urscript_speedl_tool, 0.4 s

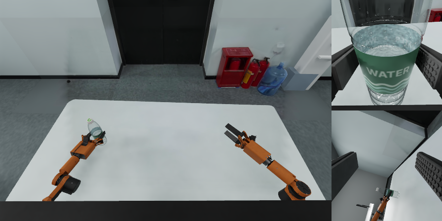R 276 597 416, -62 0 79, 26 94 21, 73. L -404 797 533, 19 28 94, 98 0 -20, 62. Base. Camera 889, 0 75 66, 100 0 0

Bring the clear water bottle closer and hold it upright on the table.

speedl(in_tool([-0.010, -0.001, 0.003, 0.01, 0.01, 0.11]), a=5) # right
rq_move(0) # right
speedl(in_tool([0.027, 0.014, -0.014, 0.01, -0.02, -0.01]), a=5) # left
rq_move(180) # left
set_base([0.000, 0.000, 0.000])
